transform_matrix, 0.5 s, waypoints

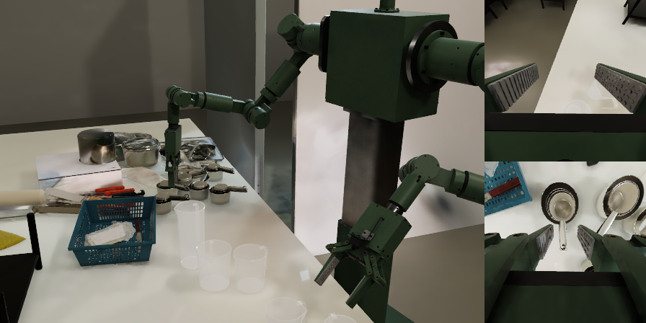R 492 -590 121, 4 -3 -100, -62 -78 -1, 42. L 584 422 239, 74 2 -68, 1 -100 -1, 85. Base. Camera 1216 1089 862, -49 -80 -34, -85 52 0
right matrix: 0.780 -0.624 0.043 0.492 -0.623 -0.782 -0.025 -0.590 0.050 -0.007 -0.999 0.121; gripper: 0.042
left matrix: 0.677 0.011 0.736 0.584 -0.001 -1.000 0.015 0.422 0.736 -0.011 -0.677 0.239; gripper: 0.085
base: 0.000 0.000 0.000

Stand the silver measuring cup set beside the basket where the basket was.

right matrix: 0.793 -0.607 0.044 0.486 -0.606 -0.794 -0.035 -0.574 0.057 0.001 -0.998 0.128; gripper: 0.043
left matrix: 0.677 0.010 0.736 0.584 -0.002 -1.000 0.015 0.422 0.736 -0.012 -0.677 0.239
